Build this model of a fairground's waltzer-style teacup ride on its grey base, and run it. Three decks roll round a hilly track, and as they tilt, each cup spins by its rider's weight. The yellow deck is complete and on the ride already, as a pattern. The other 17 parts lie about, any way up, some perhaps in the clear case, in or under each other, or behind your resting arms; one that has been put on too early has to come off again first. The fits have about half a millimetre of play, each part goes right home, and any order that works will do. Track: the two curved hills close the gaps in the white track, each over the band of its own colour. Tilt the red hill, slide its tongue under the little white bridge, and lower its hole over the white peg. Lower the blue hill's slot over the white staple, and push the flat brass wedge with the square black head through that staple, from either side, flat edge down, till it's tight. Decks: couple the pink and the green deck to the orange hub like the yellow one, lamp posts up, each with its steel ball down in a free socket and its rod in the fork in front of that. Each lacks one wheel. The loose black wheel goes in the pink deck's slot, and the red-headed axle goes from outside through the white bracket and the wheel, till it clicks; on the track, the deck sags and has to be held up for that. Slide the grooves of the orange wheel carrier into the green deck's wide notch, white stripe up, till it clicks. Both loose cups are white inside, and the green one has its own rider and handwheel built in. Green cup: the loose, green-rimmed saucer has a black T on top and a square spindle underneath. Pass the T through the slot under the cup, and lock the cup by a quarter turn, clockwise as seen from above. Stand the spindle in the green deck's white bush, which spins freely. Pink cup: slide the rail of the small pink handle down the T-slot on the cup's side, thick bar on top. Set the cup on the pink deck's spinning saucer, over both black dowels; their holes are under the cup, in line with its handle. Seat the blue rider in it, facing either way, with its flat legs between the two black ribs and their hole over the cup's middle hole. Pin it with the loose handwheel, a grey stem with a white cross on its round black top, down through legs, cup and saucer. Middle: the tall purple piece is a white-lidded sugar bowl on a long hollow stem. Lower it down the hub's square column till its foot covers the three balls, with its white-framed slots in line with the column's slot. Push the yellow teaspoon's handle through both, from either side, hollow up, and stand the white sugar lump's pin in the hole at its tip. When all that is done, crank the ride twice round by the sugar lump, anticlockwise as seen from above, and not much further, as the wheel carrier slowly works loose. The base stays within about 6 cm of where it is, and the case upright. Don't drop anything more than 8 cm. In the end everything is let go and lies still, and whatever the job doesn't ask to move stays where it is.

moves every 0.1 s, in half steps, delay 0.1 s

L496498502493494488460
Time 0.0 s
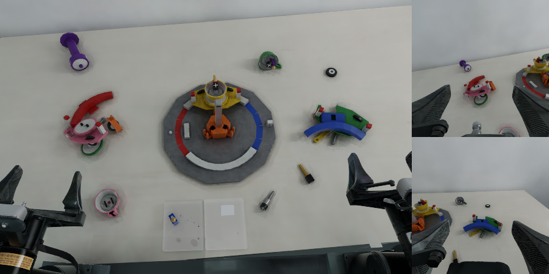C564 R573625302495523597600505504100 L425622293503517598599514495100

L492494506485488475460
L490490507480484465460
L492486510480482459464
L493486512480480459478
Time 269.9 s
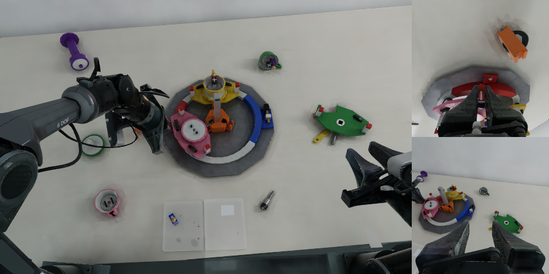C564 R560616302471543586595504530037 L468659335525595518475489596011

L518500503
L516500503
L510500502
L504500502
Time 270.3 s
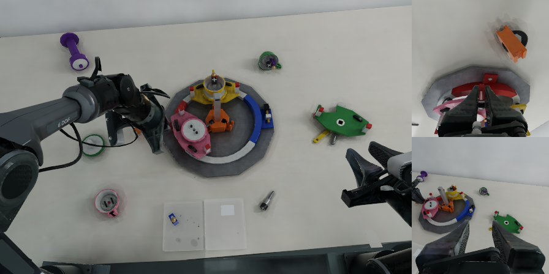C564 R560616302471543586595504530037 L468659335524595517476489596011

L504500502
L504500502
L504500502
L506500502
L504500502
L504500502
L504500502
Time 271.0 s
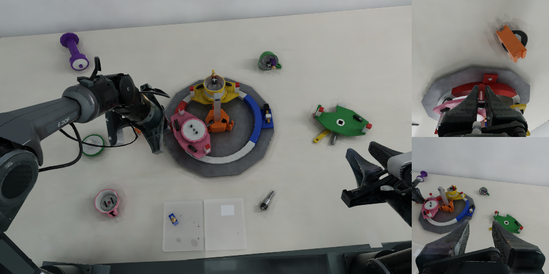C564 R560616302471543586595504530037 L468659335525595517476489596011

L504500500
L504500500
L504500500
L504500500
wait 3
L504498500500500500518
L504498500500500500518
L502498500500500500513
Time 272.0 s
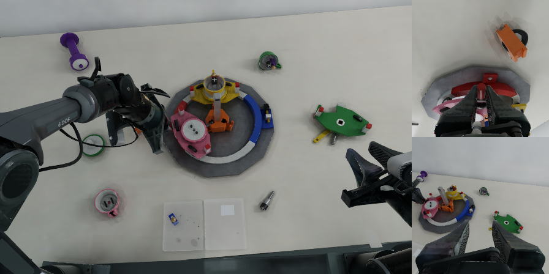C564 R560616302471543586595504530037 L469659335525595518476489596021

L492500500
L488500499
L490500498
L492500498
L486490495
L478480493
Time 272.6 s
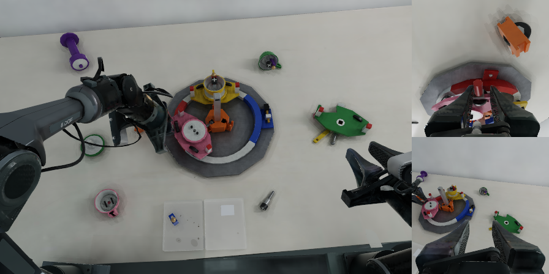C564 R560616302471543586595504530037 L470659336526595518476488596028

L476464491500506504500
L479452489502510504500
L482460493506524508500
L486470499507536510500
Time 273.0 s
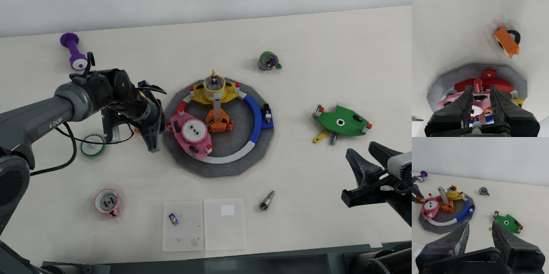C564 R560616302471543586595504530037 L467655335525595517479488597028

L488482503509544510500
L488486503511546513500
L488488503511548513500
L488490505511548513500
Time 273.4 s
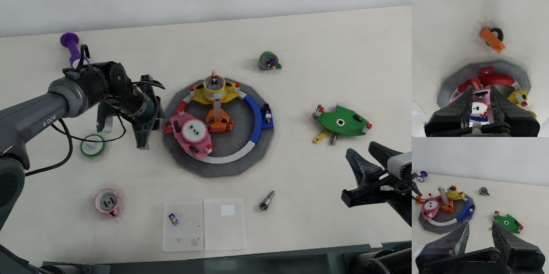C564 R560616302471543586595504530037 L466652335523596516501483599028

L488490505511548513500
L488492505509548512500
L488494503509548512500
L488496503507548512500
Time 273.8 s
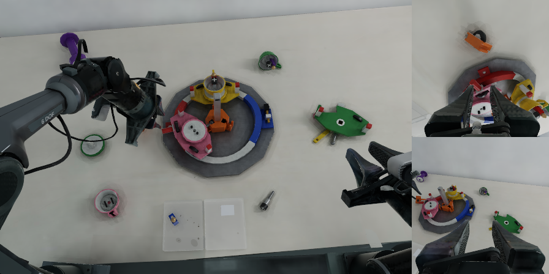C564 R560616302471543586595504530037 L465650336522596516527478594028

L488498503507546512500
L488498505507546512500
L486498505507548512500
L486498505507548512500
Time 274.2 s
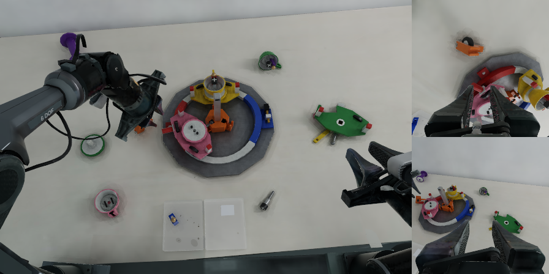C564 R560616302471543586595504530037 L464650337521597515551476583028

L486498503507548512500
L488498503507548512500
L488498503507548512500
L486498505507548512500
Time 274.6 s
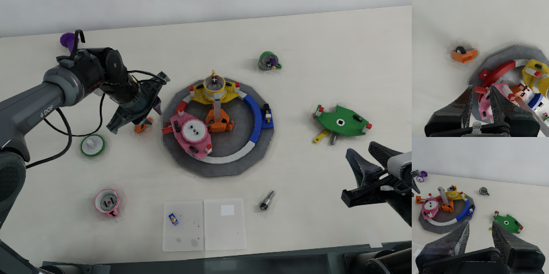C564 R560616302471543586595504530037 L463649338519597514572476565028

L486498505505548512500
L486498505505548512500
L486498503505548512500
L486498503505548512500
